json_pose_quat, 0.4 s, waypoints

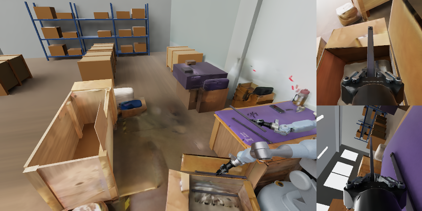R 604 117 743, 75 66 -6, 16 -28 -95, 11. L 277 649 434, 6 68 -73, 90 -35 -25, 22. Camera -421 1371 1718, 83 -18 -53, -22 -98 0
{"right": {"position": [0.604, 0.117, 0.743], "rotation": [0.571, -0.704, 0.189, -0.377], "gripper": 0.011}, "left": {"position": [0.277, 0.649, 0.434], "rotation": [0.294, -0.792, -0.488, -0.219], "gripper": 0.022}}

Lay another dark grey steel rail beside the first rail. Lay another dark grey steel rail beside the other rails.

{"right": {"rotation": [0.571, -0.705, 0.188, -0.378], "gripper": 0.000}, "left": {"position": [0.240, 0.663, 0.323], "rotation": [0.285, -0.776, -0.511, -0.235], "gripper": 0.000}}
